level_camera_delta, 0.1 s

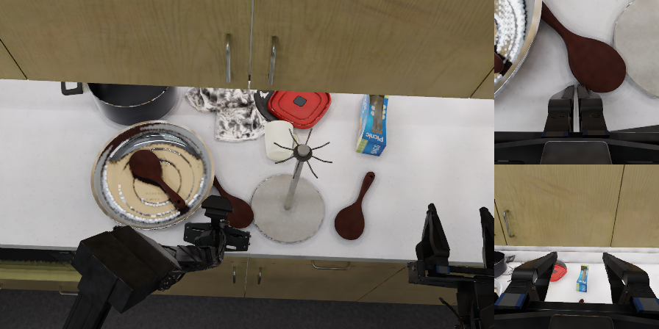R 312 555 217, 8 -8 99, 100 -2 -8, 65. L -39 1003 356, 11 77 63, 99 0 -16, 3. Camera 1021, 2 88 47, 100 -2 0

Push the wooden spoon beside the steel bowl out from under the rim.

R500500500 L502502498499500500499
